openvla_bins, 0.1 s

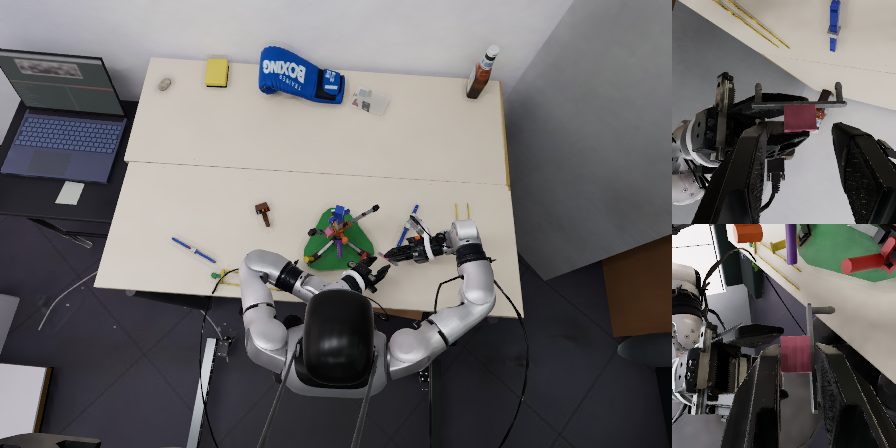R 135 82 967, -89 24 37, 44 30 85, 18. L 111 98 954, 69 -38 62, -72 -46 52, 36. Camera 1079, 1 -33 -94

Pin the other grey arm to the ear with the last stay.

128 128 128 128 128 128 0 129 128 128 128 128 128 112
